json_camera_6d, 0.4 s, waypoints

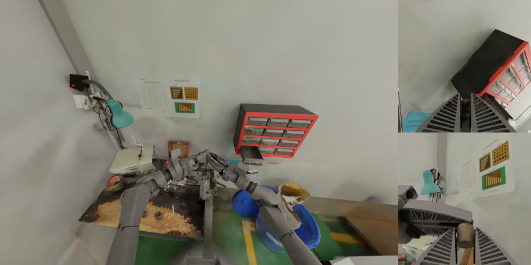R 61 140 652, -77 -52 38, 62 -43 66, 28. L 42 114 651, 76 -32 56, 50 -24 -83, 13. Base. Camera 757, 1 -84 -54
{"right": {"position": [0.061, 0.140, 0.652], "rotation": [0.180, -0.742, -0.646, 0.615, -0.428, 0.662], "gripper": 0.028}, "left": {"position": [0.042, 0.114, 0.651], "rotation": [-0.404, -0.915, 0.021, 0.503, -0.241, -0.830], "gripper": 0.013}, "base": [0.000, 0.000, 0.000]}

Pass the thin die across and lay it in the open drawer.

{"right": {"position": [0.061, 0.141, 0.653], "rotation": [0.180, -0.742, -0.646, 0.615, -0.428, 0.662], "gripper": 0.000}, "left": {"position": [0.042, 0.115, 0.652], "rotation": [-0.403, -0.915, 0.022, 0.503, -0.241, -0.830], "gripper": 0.036}, "base": [0.000, 0.000, 0.000]}
